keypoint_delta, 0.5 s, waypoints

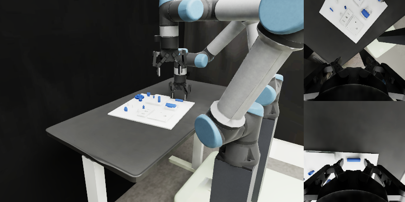R 173 494 1320, 1 100 -1, 91 -1 -42, 72. L 74 239 931, 3 100 -3, 98 -2 22, 85. Camera 527, 0 37 93, 100 0 0

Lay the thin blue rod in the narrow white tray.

R500501500537500484464500516 L500500500
